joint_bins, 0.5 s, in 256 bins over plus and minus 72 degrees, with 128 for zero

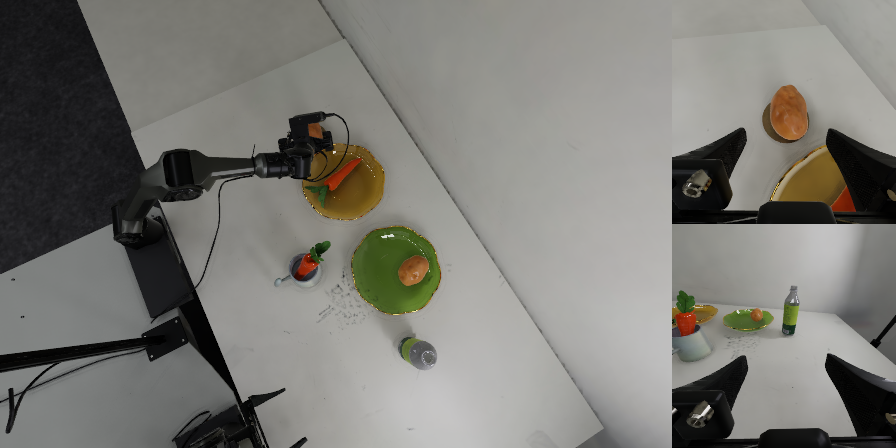R joints -1 -1 2 -2 17 -3, 181 -299 165, 97 -2 -24, 0 -99 11, 100. L joints -13 135 -107 47 62 -105, 531 323 80, 34 60 -72, 92 -38 12, 100. Camera 370 -158 955, 12 23 -96, 88 -47 0

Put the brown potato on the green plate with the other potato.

128 128 128 128 128 128 255 135 140 120 131 120 128 255
